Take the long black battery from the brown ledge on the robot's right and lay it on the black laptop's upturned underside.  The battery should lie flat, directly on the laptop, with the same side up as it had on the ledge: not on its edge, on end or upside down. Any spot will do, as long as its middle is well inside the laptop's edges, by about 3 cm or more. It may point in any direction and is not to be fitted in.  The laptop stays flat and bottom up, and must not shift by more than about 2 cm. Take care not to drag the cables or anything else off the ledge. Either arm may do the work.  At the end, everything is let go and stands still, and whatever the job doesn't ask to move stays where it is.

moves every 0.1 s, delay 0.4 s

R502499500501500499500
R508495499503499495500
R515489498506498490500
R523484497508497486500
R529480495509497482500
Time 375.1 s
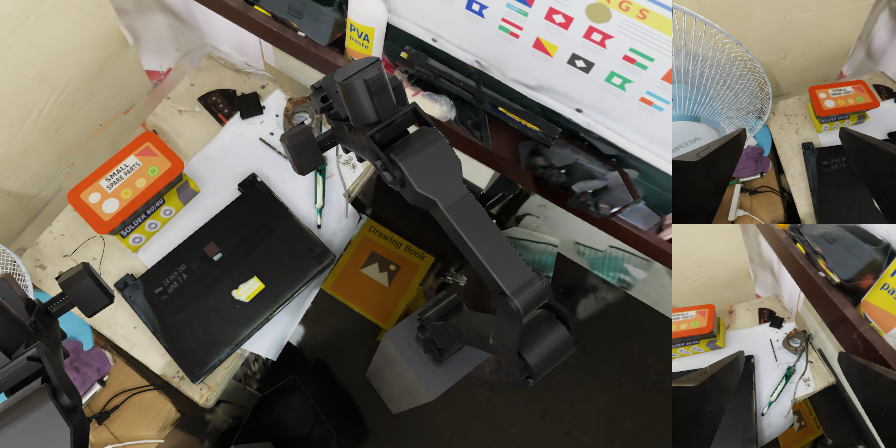C569 R492677362456562565583501555086 L399678295454564562581501558086

R534477493510497479500
R538476489511496476500
R540476486510495475500
R540476483509495474500
R540477481508496474500
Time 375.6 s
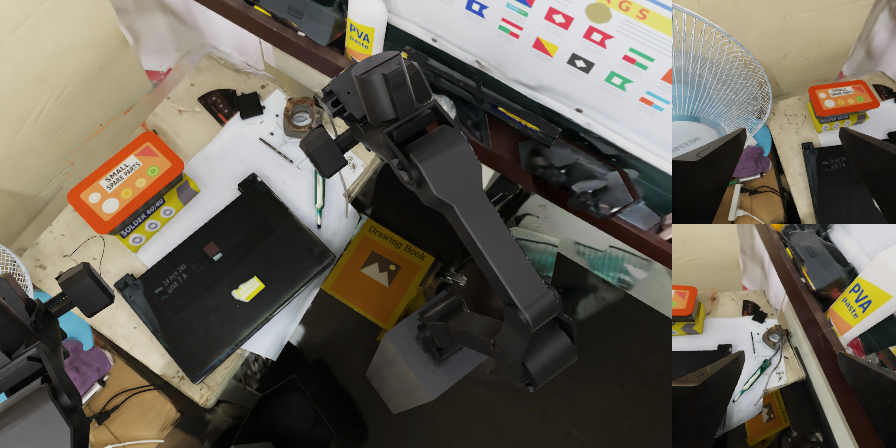C569 R502671361466562570578477558086 L399678295454564562581501558086

R538480480506496475500
R533483480504496478500
R527487482503497482500
R521490486502498486500
R513494491501499491500
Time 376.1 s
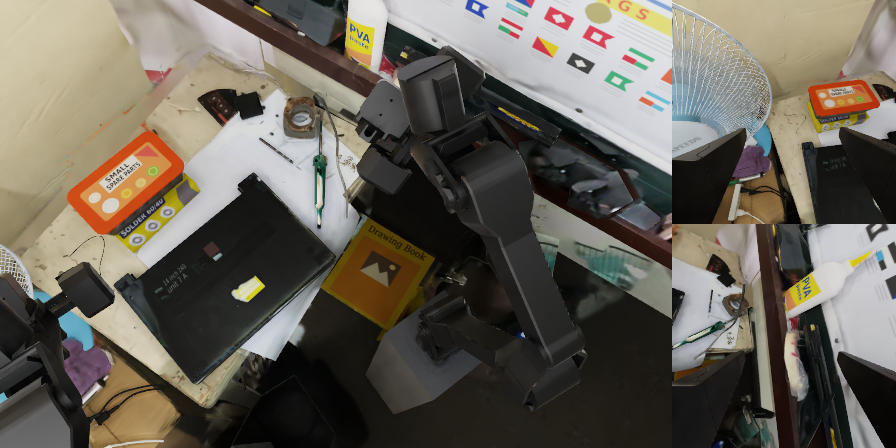C569 R522659353486561578553438558086 L399678295454564562581501558086

R505497496500500496500
R501498499
hold
hold
hold
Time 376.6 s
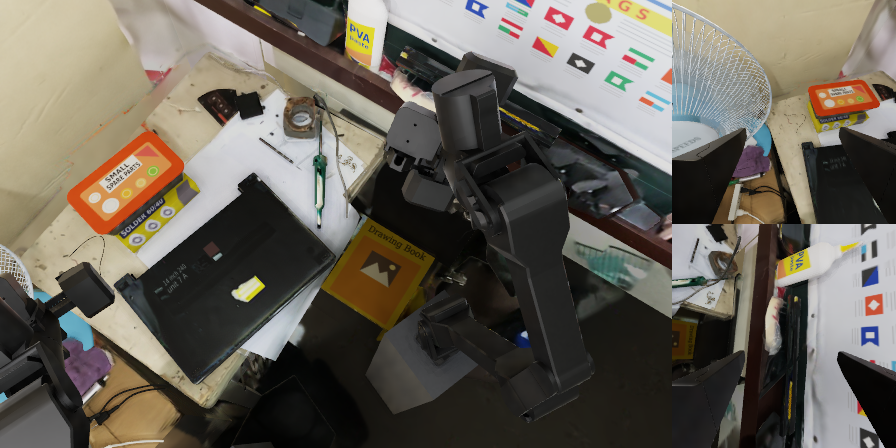C569 R532654346497560580533425557086 L399678295454564562581501558086

hold
R505507508497504499500
R519521526490512498500
R533533538484518498500
R532530532486516499500
R516515515493508500500
R504502502
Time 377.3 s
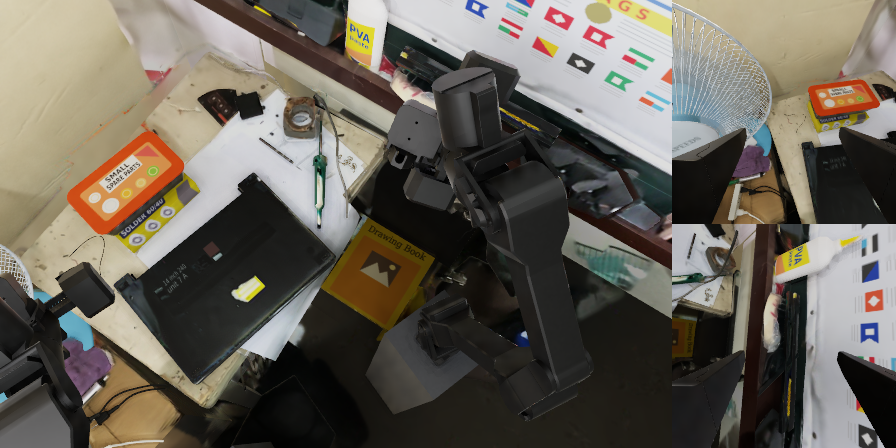C569 R535655348502562579536426557086 L399678295454564562581501558086

hold
hold
hold
R504503501499501500461
R509504503498502499461
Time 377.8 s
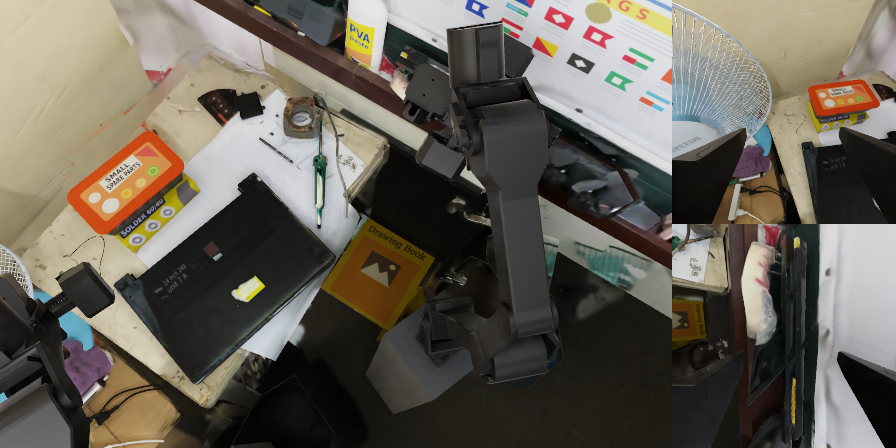C569 R544665359515573566545435562086 L399678295454564562581501558086

R511507504497502498476
R511507505497502498500
R509508504497503499508
R508509504497503499500
R507511504498502499500
R506511504
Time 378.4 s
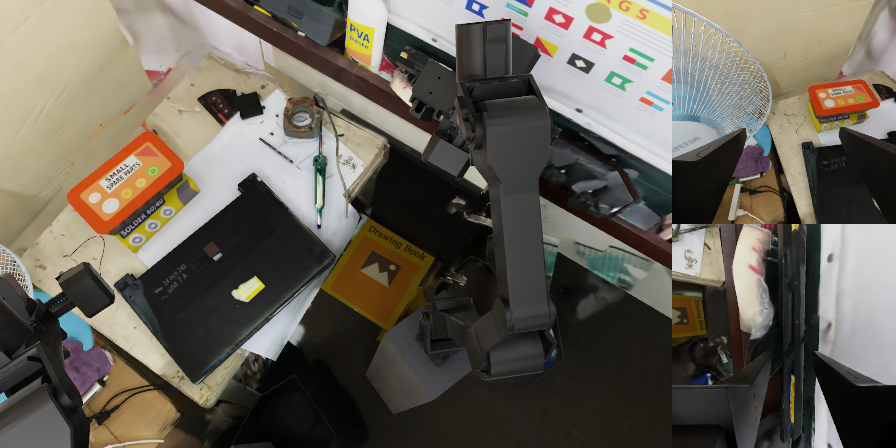C569 R547666360518575564546436562044 L399678295454564562581501558086

R504507502
R501504501
R501505501
R501507501
R501507500
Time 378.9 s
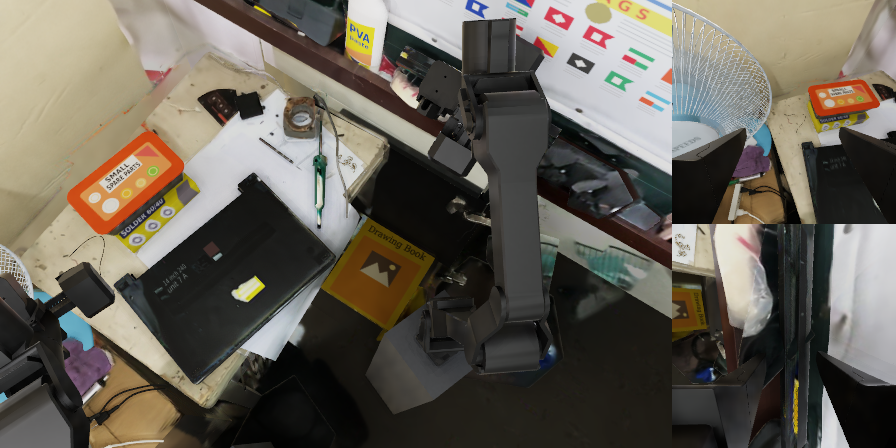C569 R550671362521577561547438563045 L399678295454564562581501558086

R499505497
R496503496
R496502495
R496502494
R497502496
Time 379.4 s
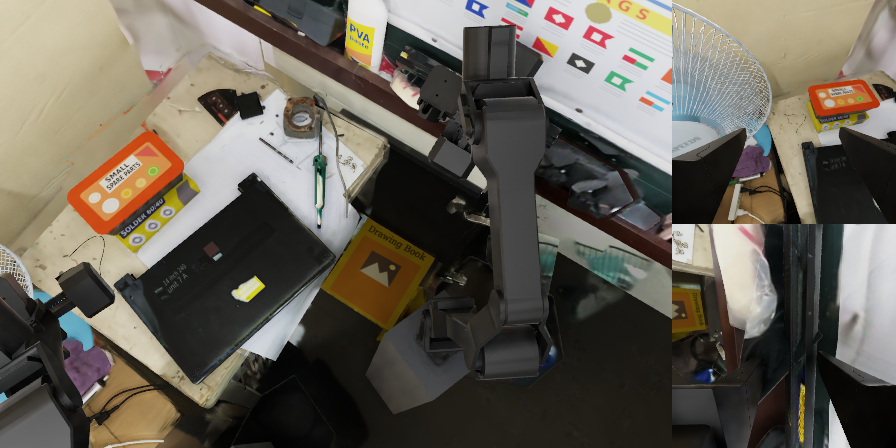C569 R551674362521576561547437562046 L399678295454564562581501558086

R497501497
R498502496
R498502496
R498502496
R497502496
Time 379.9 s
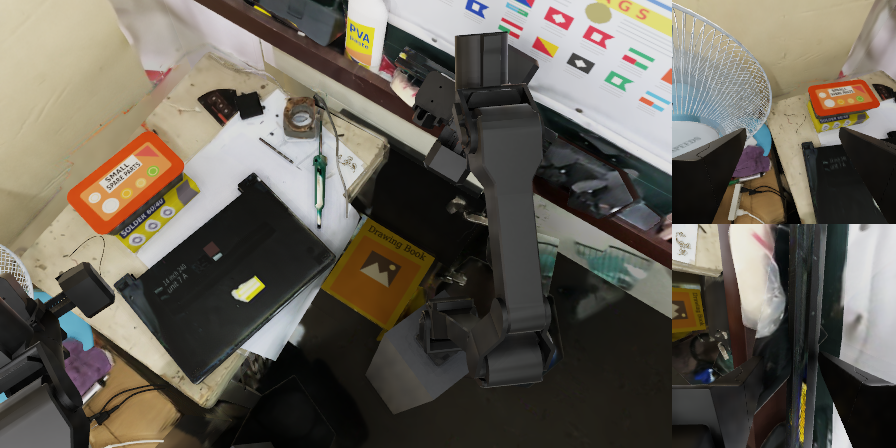C569 R549674360521576562547437562047 L399678295454564562581501558086

R497501496
R498500498
R499499499
R501496500
R502493502
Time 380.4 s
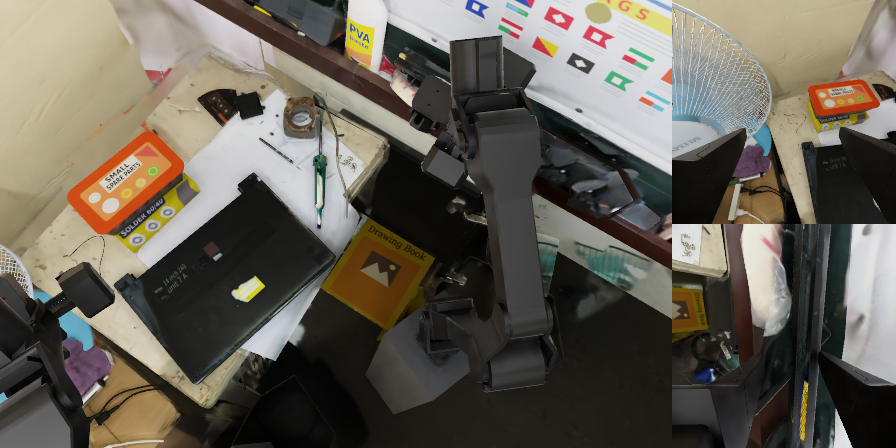C569 R548674359521576562547437562047 L399678295454564562581501558086

R502495502
R501498501
hold
hold
R501500503499502500494
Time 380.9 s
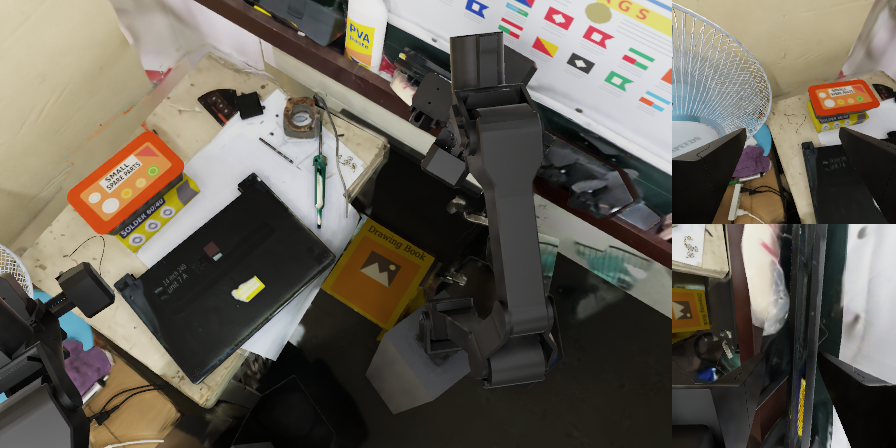C569 R548672358520577561547438563047 L399678295454564562581501558086

R503499505499503500495
R504500506500503499500
R504501506500504500500
R503504505
R503505504
R502504502
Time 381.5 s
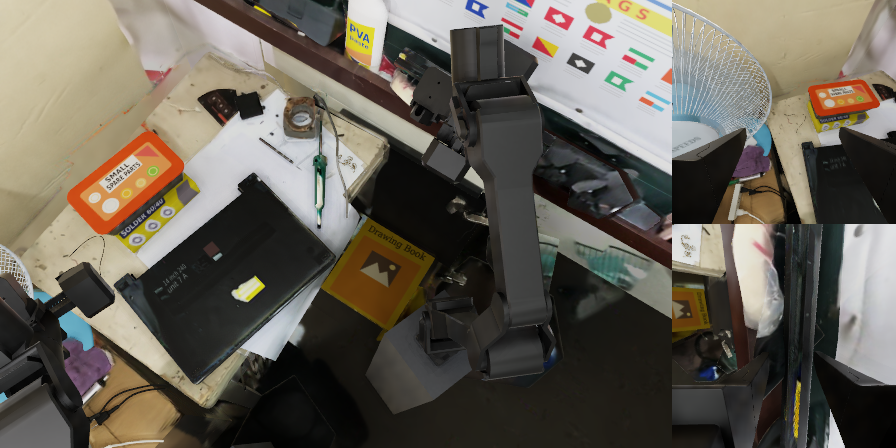C569 R549672360522577560548438562042 L399678295454564562581501558086

hold
hold
hold
hold
R500500500500501500488
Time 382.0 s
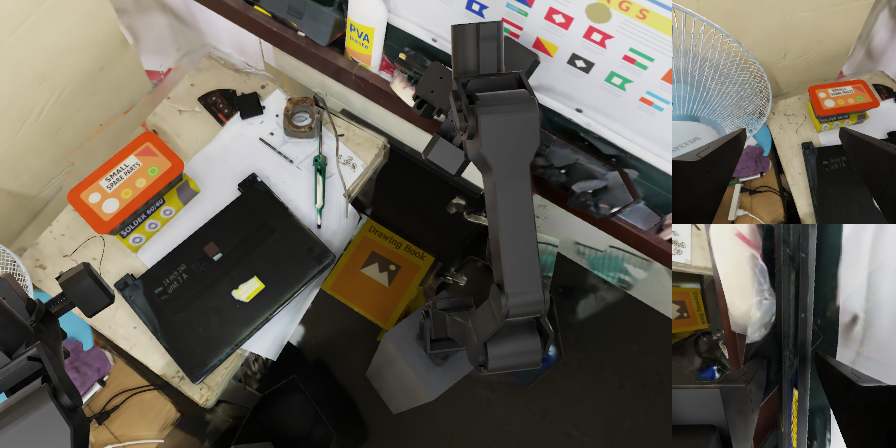C569 R550673362524577559550438561042 L399678295454564562581501558086

R499500499500501500488
R499499499501500499479
R498501498500500500482
R499500499500500500484
R500500500500500500486
R499495498500500500486
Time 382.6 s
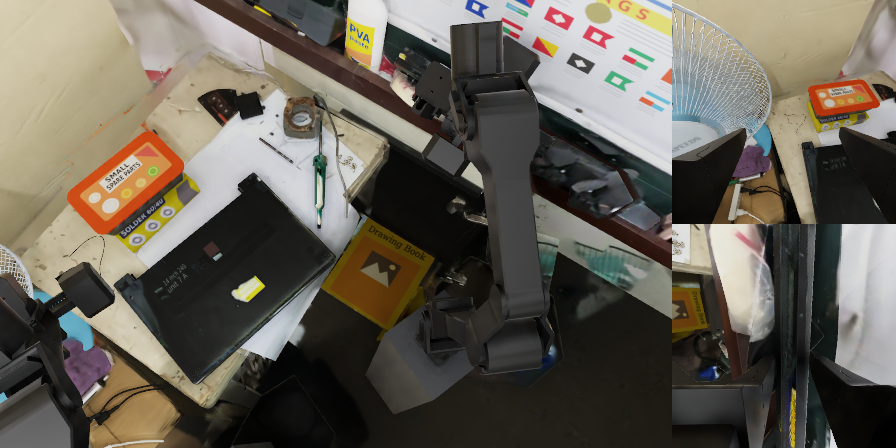C569 R550673362524577559550438560029 L399678295454564562581501558086

R498491497500501500486
R497489496
R496490495501499500490
R495491493
R495492492500498500490
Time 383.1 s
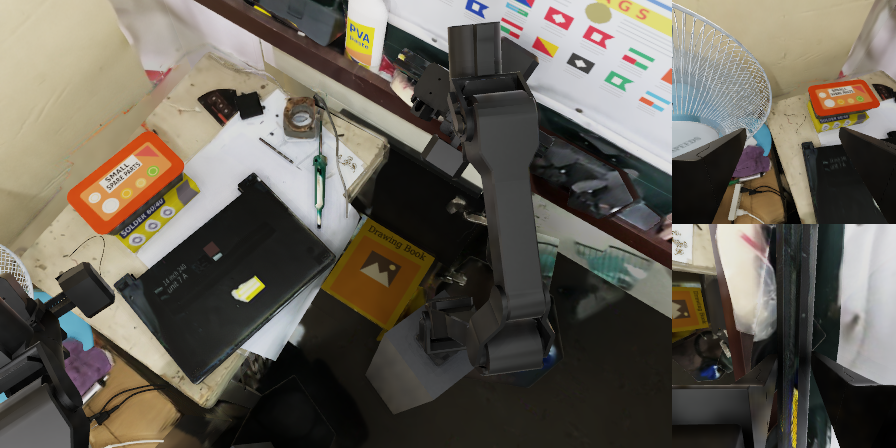C569 R549673361524577559550438561026 L399678295454564562581501558086

R496494494
R497497495
R498497497
R498498497501499500490
R497497497
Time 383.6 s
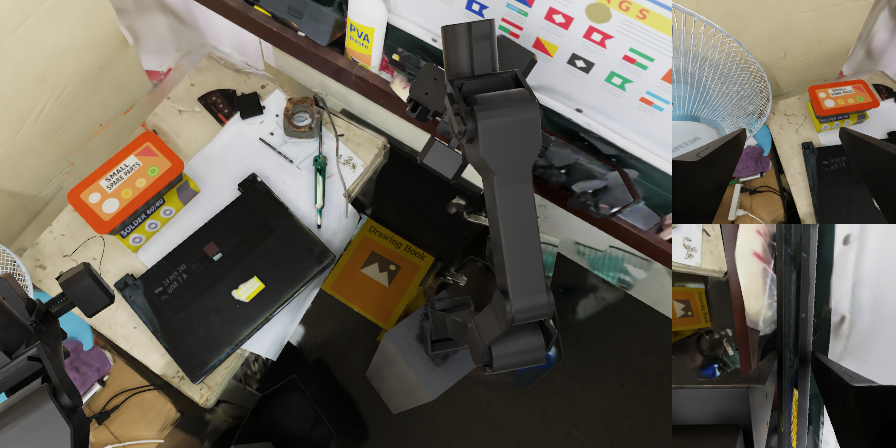C569 R547669358523578559548438562026 L399678295454564562581501558086

R498498496
R497497496
R498498496500499500490
R497498496
R498498496
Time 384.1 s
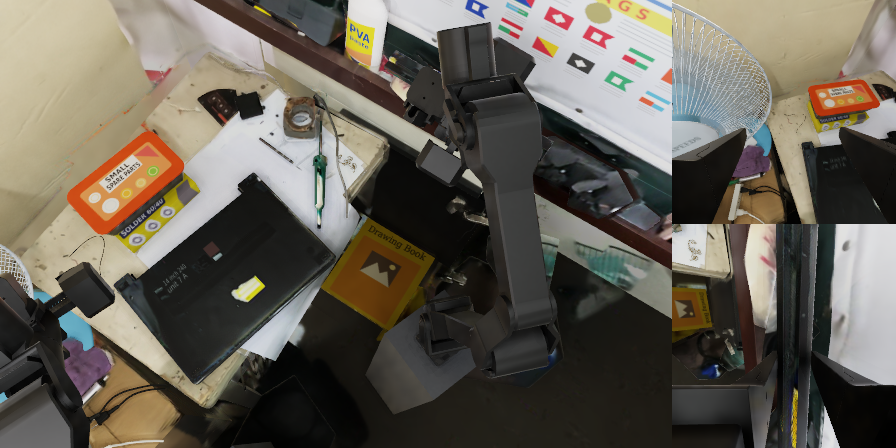C569 R546668356522577560548438562026 L399678295454564562581501558086

R499499498
R500499499
hold
hold
hold
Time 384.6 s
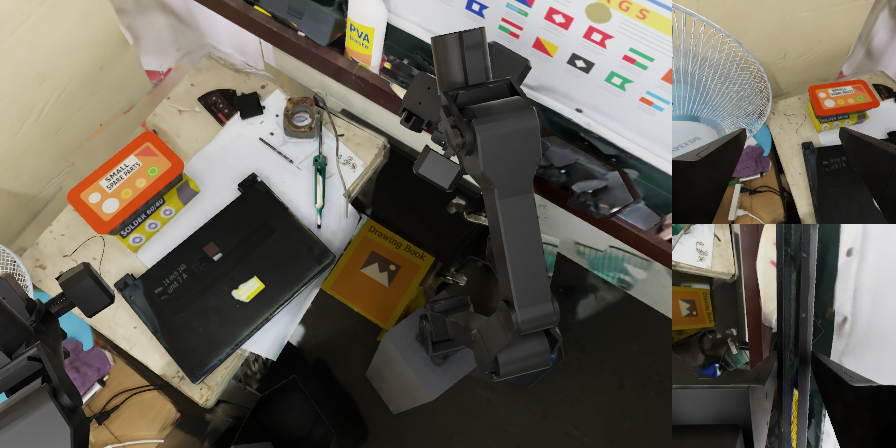C569 R544667354521577559547438563026 L399678295454564562581501558086

R494498500500497500490
R478498499500488501490
R458498496499478501490
R442499490498470500490
R435498482497465501490
R436497475497464501490
R443497471498467500490
R456497473499473500490
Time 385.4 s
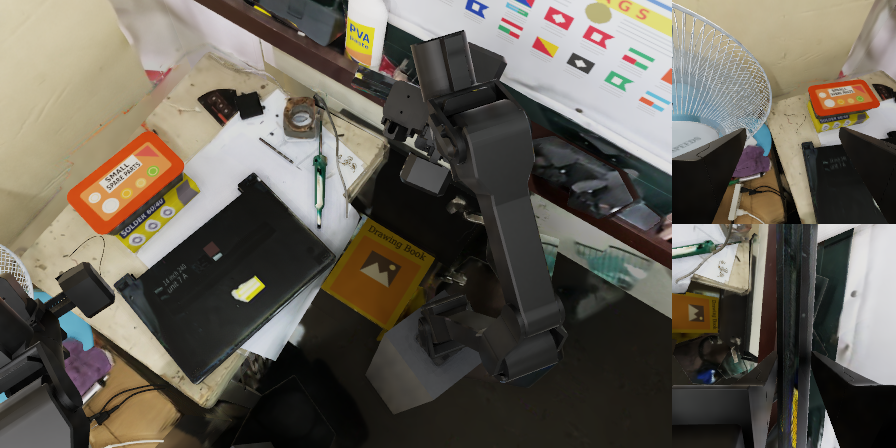C569 R533666353508578562533439572026 L399678295454564562581501558086

R474499481499483500490
R490499492499493500490
R498500498
hold
hold
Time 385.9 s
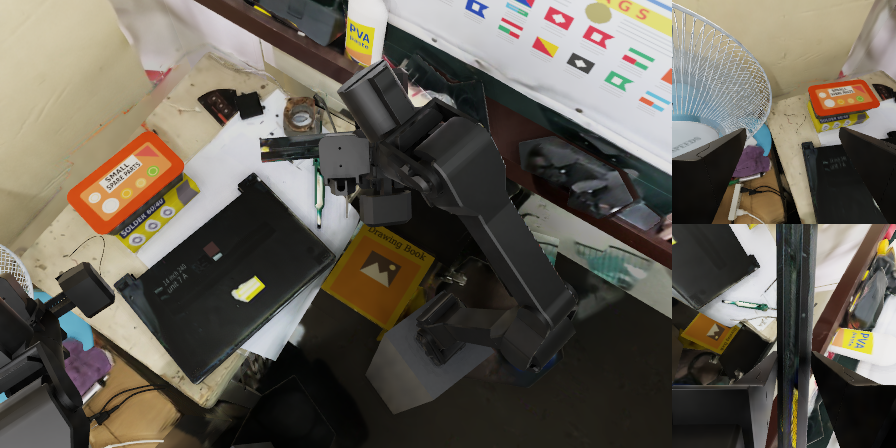C569 R507665341475580554492442581026 L399678295454564562581501558086

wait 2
R494503502500499500490
R480513505498495500490
R461527508496491499490
R445544510494487497490
R433558504493483497490
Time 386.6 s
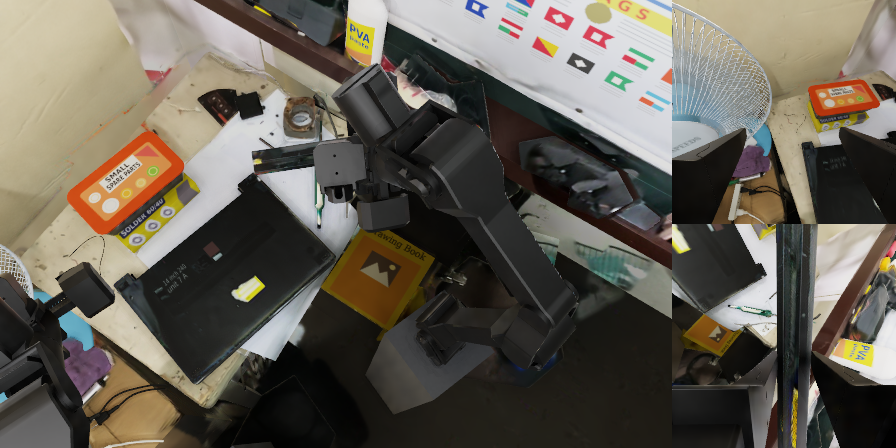C569 R505665339473581553488443581026 L399678295454564562581501558086

R429569495492481496490
R431578483491480496490
R439583473491480496490
R450582466491481496490
R463576462492483496490
